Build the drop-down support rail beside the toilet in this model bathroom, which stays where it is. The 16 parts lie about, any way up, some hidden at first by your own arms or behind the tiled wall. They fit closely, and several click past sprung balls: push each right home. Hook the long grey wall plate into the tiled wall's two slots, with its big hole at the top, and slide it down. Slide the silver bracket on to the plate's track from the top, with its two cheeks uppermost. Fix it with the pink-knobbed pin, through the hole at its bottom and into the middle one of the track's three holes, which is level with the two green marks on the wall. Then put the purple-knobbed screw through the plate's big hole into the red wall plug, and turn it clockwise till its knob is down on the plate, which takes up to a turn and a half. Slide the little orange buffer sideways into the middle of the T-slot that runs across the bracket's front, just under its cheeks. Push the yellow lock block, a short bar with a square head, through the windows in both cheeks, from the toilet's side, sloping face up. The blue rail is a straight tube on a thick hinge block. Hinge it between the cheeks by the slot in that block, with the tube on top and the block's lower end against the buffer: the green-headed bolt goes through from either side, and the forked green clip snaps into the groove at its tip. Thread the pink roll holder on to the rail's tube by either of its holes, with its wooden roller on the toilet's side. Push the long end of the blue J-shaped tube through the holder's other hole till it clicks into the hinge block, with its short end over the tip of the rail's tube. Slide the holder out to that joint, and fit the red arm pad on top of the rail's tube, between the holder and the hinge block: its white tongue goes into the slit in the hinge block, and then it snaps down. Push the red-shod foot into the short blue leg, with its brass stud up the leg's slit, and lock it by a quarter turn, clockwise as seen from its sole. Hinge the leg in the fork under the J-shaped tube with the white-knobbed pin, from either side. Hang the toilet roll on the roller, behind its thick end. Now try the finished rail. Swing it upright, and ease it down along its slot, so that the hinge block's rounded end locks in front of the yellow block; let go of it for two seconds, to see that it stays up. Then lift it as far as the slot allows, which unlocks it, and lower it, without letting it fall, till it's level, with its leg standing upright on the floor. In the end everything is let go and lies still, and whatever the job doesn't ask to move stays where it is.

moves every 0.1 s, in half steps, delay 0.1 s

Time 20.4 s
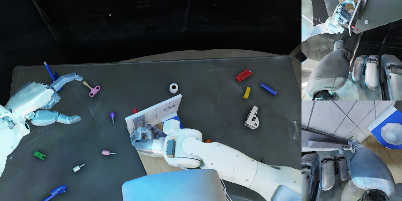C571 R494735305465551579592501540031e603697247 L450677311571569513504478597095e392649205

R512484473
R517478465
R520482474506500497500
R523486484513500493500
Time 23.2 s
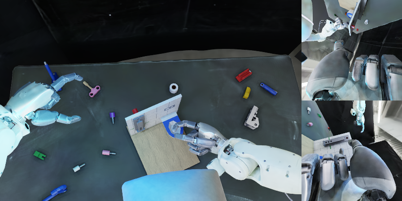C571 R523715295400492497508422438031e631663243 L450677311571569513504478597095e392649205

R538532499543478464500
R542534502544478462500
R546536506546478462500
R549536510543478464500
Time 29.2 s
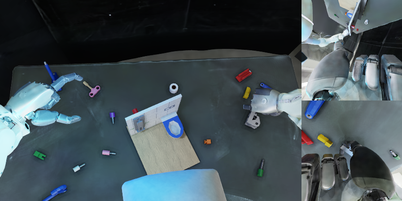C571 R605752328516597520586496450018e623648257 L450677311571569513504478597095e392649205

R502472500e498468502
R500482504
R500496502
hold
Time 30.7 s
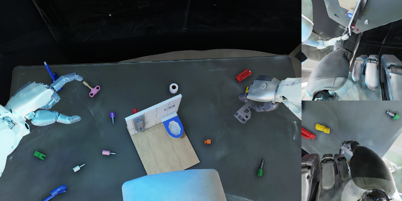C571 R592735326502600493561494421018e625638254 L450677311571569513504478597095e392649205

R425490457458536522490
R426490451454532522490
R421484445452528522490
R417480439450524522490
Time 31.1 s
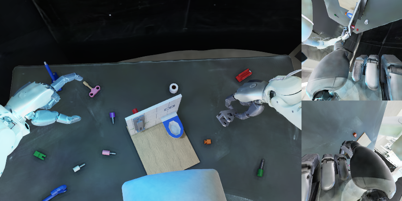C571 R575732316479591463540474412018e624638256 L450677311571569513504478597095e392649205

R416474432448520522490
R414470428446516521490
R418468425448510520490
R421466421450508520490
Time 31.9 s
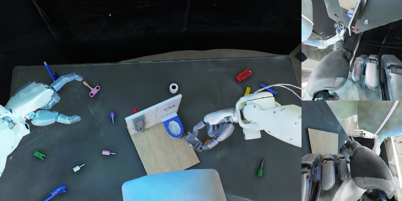C571 R543722286450541424539432438018e621641258 L450677311571569513504478597095e392649205

R491504483
R498500496
hold
hold
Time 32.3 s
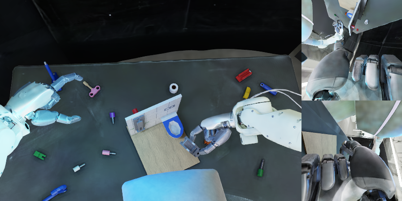C571 R541722283450539423540431439018e622642258 L450677311571569513504478597095e392649206

L500484500500502502493
L500468500500504502493
L542468502503514506490
L586476504507526511493
L610494500507528515490
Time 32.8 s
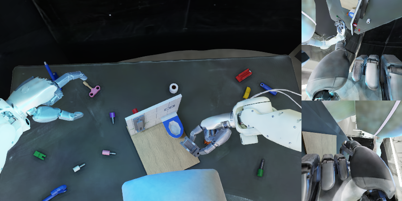C571 R541722283450539423540431439018e622642258 L456671312570571509512477596083e393649209

L617506494507528515494
L616512486509528515491
L614516482511528517493
L611522474513528517490
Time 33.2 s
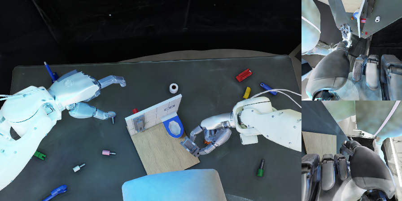C571 R541722283450539423540431439018e622642258 L481673310562579500535473590069e396651223

L611524468513528517494
L608528461513528517491
L604532455515530517493
L597540450515530517490
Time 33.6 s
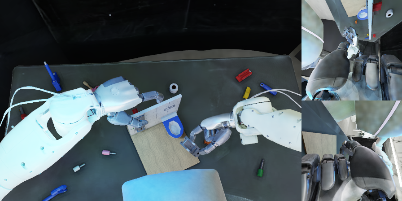C571 R541722283450539423540431439018e622642258 L504679302550586496556471578055e401652237

L593544446517530518493
L585554443517530518500
L579560441515528515500
L565564449511522511500
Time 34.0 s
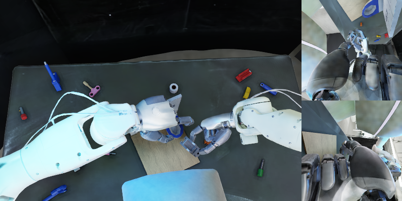C571 R541722283450539423540431439018e622642258 L523690291537593497575472559046e410654248

L552566458509518509500
L532548475506510505500
L519532488
L508516497
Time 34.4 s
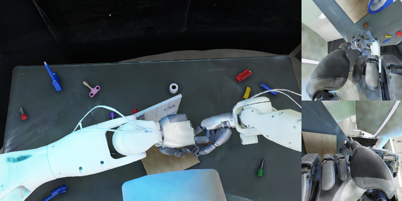C571 R541722283450539423540431439018e622642258 L532701283532595498583473549046e416657255

L502504500
hold
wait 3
L504518498502502500500
L508534497
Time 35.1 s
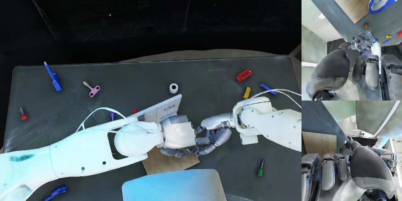C571 R541722283450539423540431439018e622642258 L533703283532595499583473549046e417658255

L506528497
L504516498
L504510500
L504510500
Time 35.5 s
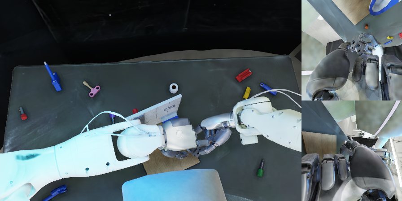C571 R541722283450539423540431439018e622642258 L534708283532595499583472548046e418660256

L504508500
L502506500
L500504500500502500460
L500502500500500500460
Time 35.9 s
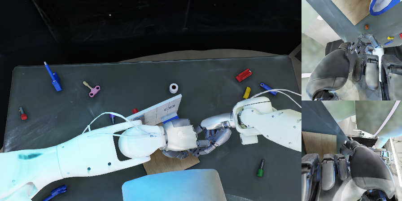C571 R541722283450539423540431439018e622642258 L535710283532595499583472548038e419661256

L500500500500500500473
L500500500500500500473
L500500500500500500473
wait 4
R498500500500500500519
R498500500500500500519
R500500500500500500515
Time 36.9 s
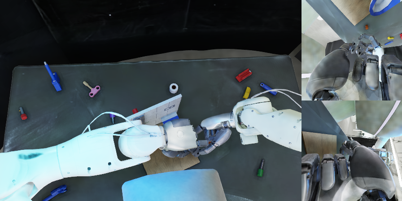C571 R541722283450539423540431439024e622642258 L535710283532595499583472548029e419661256

hold
hold
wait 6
R503496506
R509492515
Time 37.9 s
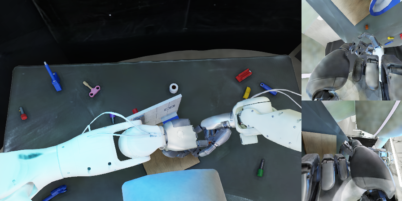C571 R541722283450539423540431439032e622642258 L535710283532595499583472548029e419661256

R516486525
R521482534
R512488519
R502496504
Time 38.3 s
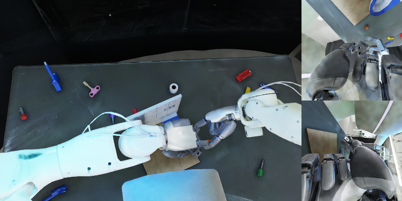C571 R545719288450540423539431439032e622641258 L535710283532595499583472548029e419661256

hold
hold
L496484500500504504490
L490470499499506506490
L478462494501518512490
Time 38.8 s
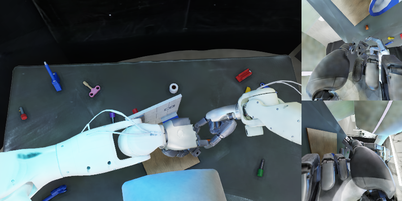C571 R545719289450540423539431439032e622641258 L534708283530595498584474547029e419659257

L467462491502528518490
L454468498504528522490
L441478505506526525490
L424482519510520529490
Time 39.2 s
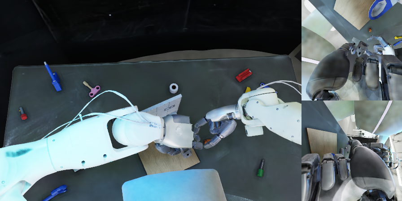C571 R545719289450539423540431439033e622641258 L525701282516599496595486529029e418650257

L411482530513516531490
L402478540519510530490
L400476545524504528490e475424464
L416480539536504527490e479424462
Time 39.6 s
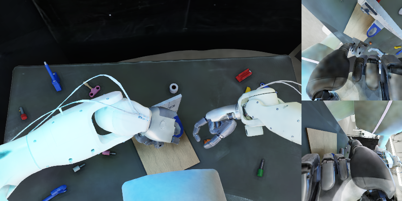C571 R545719289450539423540431439033e622641258 L506697288493599507598506519029e414640253

L435482532548508524490
L473496528545506512490
L504504526542504500490e495474486
L504514518526504496490e503472492
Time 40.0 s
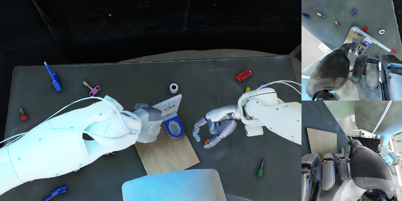C571 R545719289450539423540431439033e622641258 L496695295481590539598512519029e410631247

L497520514512502497490
L497514506
Le504494500
hold
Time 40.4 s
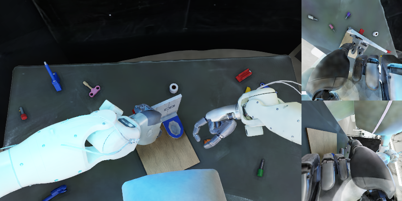C571 R545719289450539423540431439033e622641258 L496698298483587547598509519029e410628245

hold
hold
hold
L500502504
L497504508502502500490
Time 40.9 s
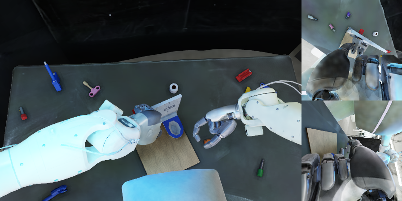C571 R545719289450539423540431439033e622641258 L496698298483587547598509518029e410627245

L497504506
Le508482501
Le508482499
hold
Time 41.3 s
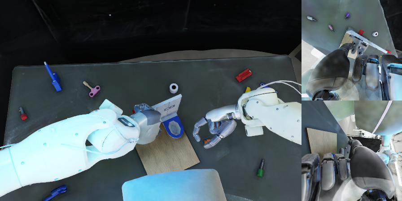C571 R545719289450539423540431439033e622641258 L496699298484586548598509518029e411626246

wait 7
L500500498
Le508480499
Le508482499
hold
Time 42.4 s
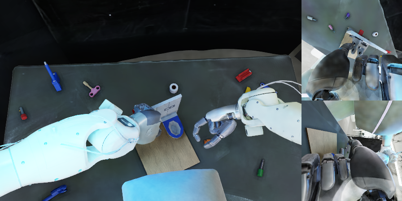C571 R545719289450539423540431439033e622641258 L496699298484586548598509518029e412624245

hold
hold
hold
hold
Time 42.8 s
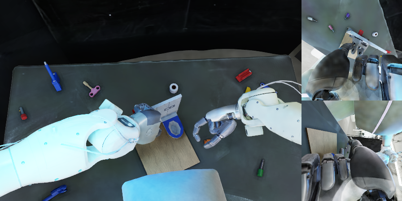C571 R545719289450539423540431439033e622641258 L496699298483586548598509518029e412623245

hold
L500502500
L500506500
L500510500e514478503
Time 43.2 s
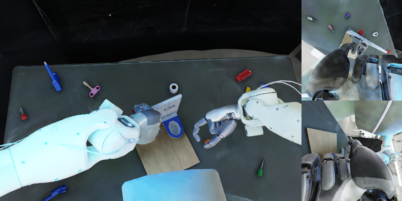C571 R545719289450539423540431439033e622641258 L496699298484586548598509518029e412623245

L500510500e518472504
hold
hold
hold
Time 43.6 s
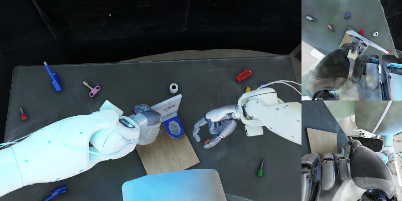C571 R545719289450539423540431439033e622641258 L496700298484586548598509518029e414620246

hold
L500512502
L500522502
L500532500
L500540500e523488516
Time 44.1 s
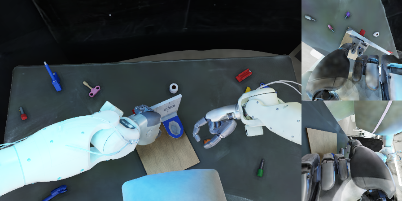C571 R545719289450539423540431439033e622641258 L496704299484586548598509518029e415620247

L500544500e528484519
L500542500
L500542500
L500542500
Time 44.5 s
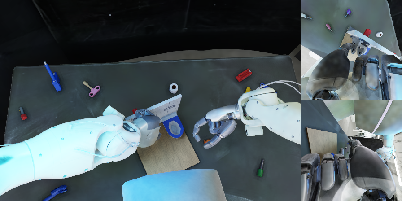C571 R545719289450539423540431439033e622641258 L496713299484586548598509518029e419620251

L500544500e532492523
L500544500e540486524
L500540500
L500538500
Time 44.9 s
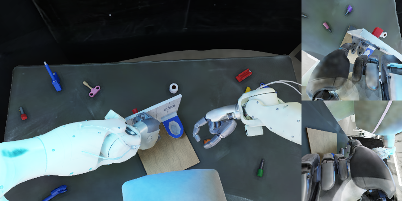C571 R545719289450539423540431439033e622641258 L496722299484586548598509518029e425620255

L500528500500498500490
L502518500e533484515
L500510500e531478509
hold
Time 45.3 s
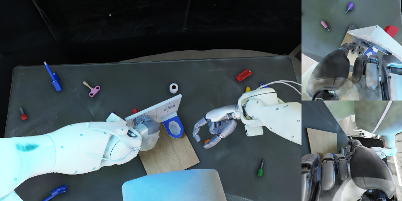C571 R545719289450539423540431439033e622641258 L496727298483586548598509519029e428621258

hold
hold
L500502500500500500517
L500502500500500500517
L500500500500500500516
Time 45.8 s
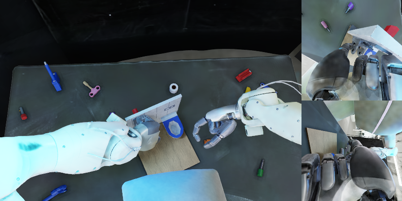C571 R545719289450539423540431439033e622641258 L496727298483586548598509519034e429620258

hold
hold
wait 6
R501486510 L500492496
R502470520502500504500 L503484490
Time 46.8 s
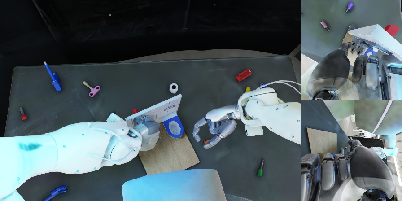C571 R545718289450539423540431439033e622641258 L496727298483586548598509519042e430619258

R481444528510500519500 L507472485
R463428531515502529500 L510460479e512456481
R467426531521506532500 L520464484500502496500e519460488
R477430530525510532500e527514472 L531472491501502492500
